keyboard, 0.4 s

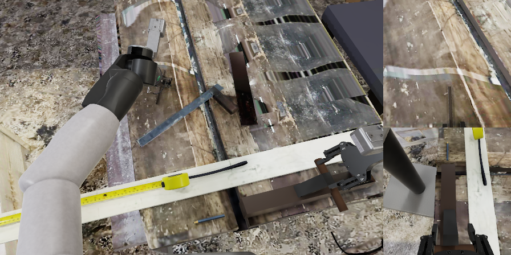R 307 591 211, -56 82 -13, -23 0 97, 49. L -100 734 567, 7 88 46, 99 0 -15, 21. Camera 758, 0 88 48, 100 0 0

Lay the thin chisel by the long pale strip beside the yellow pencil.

L> f5 w3 x1
